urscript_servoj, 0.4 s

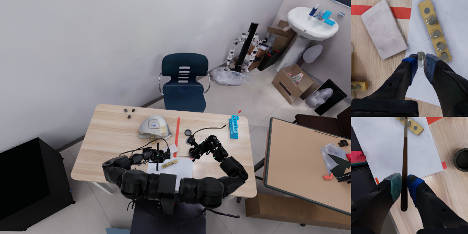R joints 43 46 -54 89 77 32 -75, 258 -88 164, -12 47 -88, 88 -35 -31, 6. L joints -31 -46 69 96 -21 -25 34, 255 76 80, 25 -41 -87, -97 -11 -23, 8. Camera -160 -11 1254, 53 3 -85, 11 -99 3
servoj([0.7553, 0.7992, -0.9501, 1.5513, 1.3435, 0.5609, -1.3042]) # right
rq_move(238) # right
servoj([-0.5422, -0.8019, 1.2018, 1.6738, -0.3633, -0.4450, 0.5893]) # left
rq_move(235) # left

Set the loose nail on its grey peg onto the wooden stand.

servoj([0.8912, 0.8460, -1.0192, 1.5811, 1.3004, 0.5611, -1.3847]) # right
rq_move(255) # right
servoj([-0.5367, -0.6684, 1.1681, 1.6454, -0.4968, -0.3280, 0.7852]) # left
rq_move(248) # left
